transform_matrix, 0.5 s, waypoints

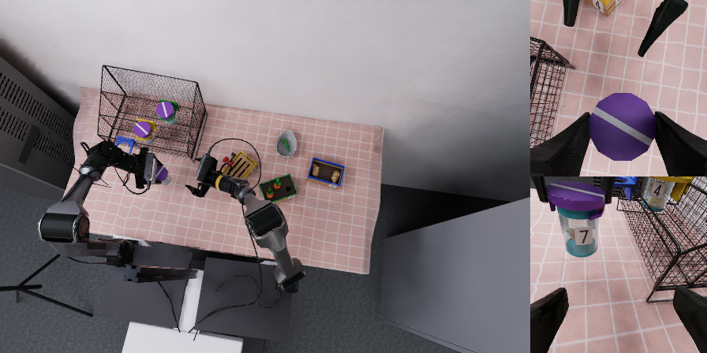R 310 95 96, 26 85 -46, 96 -20 17, 99. L 278 209 142, 6 -44 -90, -99 -14 0, 59. Camera -6 -209 1212, 29 4 -96, 14 -99 1
right matrix: -0.050 0.965 0.259 0.310 0.491 -0.202 0.848 0.095 0.870 0.170 -0.463 0.096; gripper: 0.099
left matrix: 0.124 -0.990 0.061 0.278 -0.887 -0.138 -0.440 0.209 0.444 0.000 -0.896 0.142; gripper: 0.059

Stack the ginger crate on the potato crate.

right matrix: -0.062 0.767 0.639 0.445 0.829 -0.317 0.461 -0.023 0.556 0.558 -0.616 0.114; gripper: 0.100
left matrix: 0.618 -0.709 0.340 0.295 -0.628 -0.705 -0.329 0.284 0.473 -0.010 -0.881 0.209; gripper: 0.018
